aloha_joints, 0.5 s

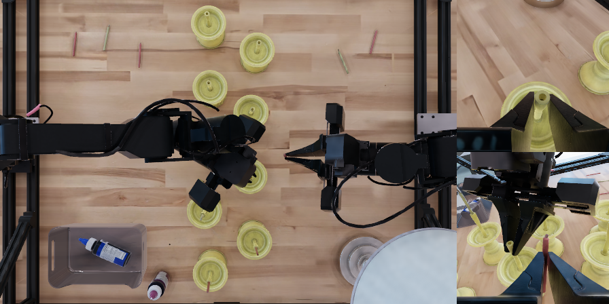R joints 6 61 26 11 6 15, -14 -121 167, 2 92 -39, 98 -10 -19, 3. L joints 3 112 76 -11 27 25, -53 -44 114, -42 -62 -66, -84 55 2, 10. Camera -7 -5 852, 0 0 -100, 0 -100 0
[0.055, 1.956, 1.332, -0.195, 0.464, 0.436, 0.12, 0.098, 1.056, 0.448, 0.194, 0.109, 0.255, 0.04]

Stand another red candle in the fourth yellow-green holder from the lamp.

[0.055, 1.956, 1.332, -0.195, 0.464, 0.436, 0.02, 0.133, 1.092, 0.405, 0.396, 0.047, 0.084, 0.00]
